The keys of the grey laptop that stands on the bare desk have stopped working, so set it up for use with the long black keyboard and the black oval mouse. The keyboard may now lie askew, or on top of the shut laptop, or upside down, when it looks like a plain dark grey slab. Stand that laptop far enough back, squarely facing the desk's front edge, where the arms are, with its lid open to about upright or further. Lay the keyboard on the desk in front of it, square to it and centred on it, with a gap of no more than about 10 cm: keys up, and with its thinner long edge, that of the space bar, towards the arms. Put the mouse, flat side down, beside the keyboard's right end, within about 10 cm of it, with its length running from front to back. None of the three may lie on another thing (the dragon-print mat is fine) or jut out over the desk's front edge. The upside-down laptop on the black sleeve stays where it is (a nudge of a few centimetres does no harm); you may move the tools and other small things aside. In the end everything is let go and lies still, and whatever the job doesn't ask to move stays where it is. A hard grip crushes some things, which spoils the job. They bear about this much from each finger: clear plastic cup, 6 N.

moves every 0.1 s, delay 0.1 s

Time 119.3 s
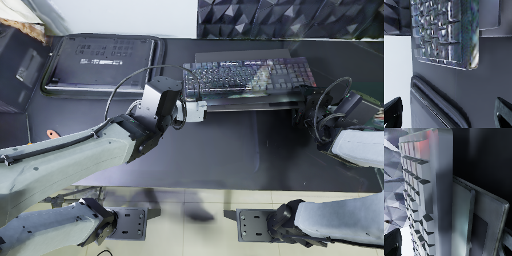C567 R585629333495551586505586450083 L487619328520558579502580441081

R487515492497498504500 L503502500
R487514492497498504500 L503502500
R487514492497498504500 L502502500
R487514492497498505500
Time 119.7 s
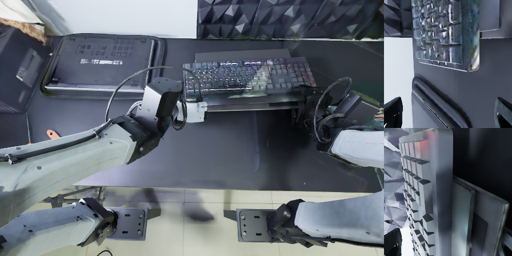C567 R585629333496550586505586450083 L488619328521557579501581441081

R487514492497498505500
R487514492497498505500
R488514492496498505500
R488514493496498505500
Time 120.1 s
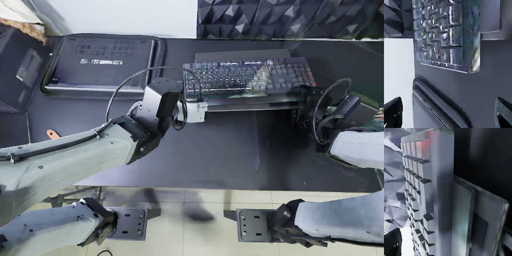C567 R585629333496549587506587452083 L488619329521557579501581442081

R489514493495498505500
R489514493495498505500
R490514493494498505500
R491513494494498505500
